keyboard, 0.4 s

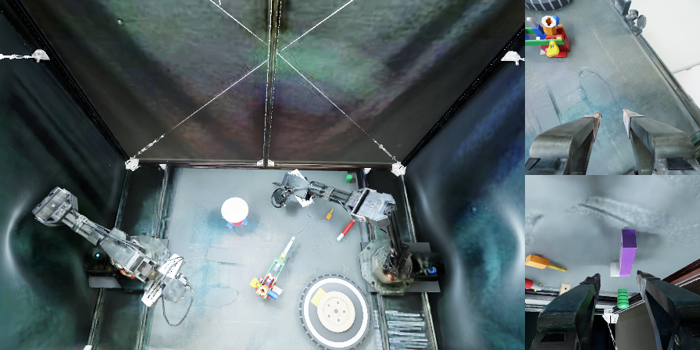R 224 1185 501, 48 87 15, -33 2 94, 36. L -223 1016 96, 46 84 -27, -53 1 -85, 22. Camera 1238, 2 90 44, 100 -2 0

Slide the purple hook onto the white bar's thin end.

R> a1 r1 x1
